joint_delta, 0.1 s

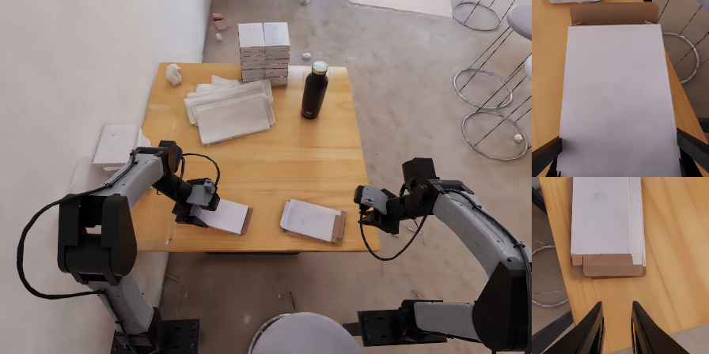R joints -3 84 52 -50 -30 -73, 267 -242 83, 15 50 -86, 95 -31 -1, 26. L joints -5 112 78 -64 35 105, 313 187 59, -18 -56 -81, -95 30 0, 85. Camera -5 48 818, 49 -3 -87, -4 -100 1

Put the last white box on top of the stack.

R500500500500500500499 L450500507533508429498
